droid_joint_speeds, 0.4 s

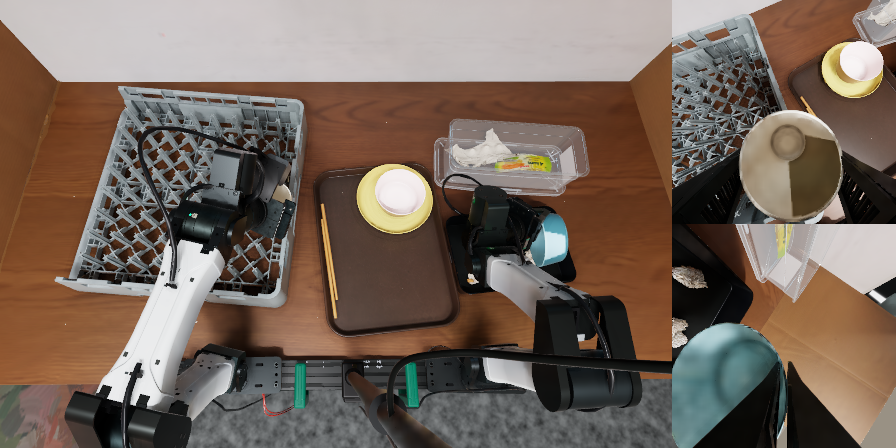R joints 4 85 28 20 65 -88, 303 -391 153, 38 -89 -25, 55 0 83, 7. L joints -14 72 63 -50 7 10, 304 158 215, 48 -22 -85, -42 -91 0, 74. Camera 10 45 900, 35 -1 -94, -1 -100 1

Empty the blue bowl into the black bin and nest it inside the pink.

[-0.01, 0.00, -0.02, 0.06, 0.00, -0.03, 1.00, 0.00, 0.00, 0.00, 0.00, 0.00, 0.00, 0.34]
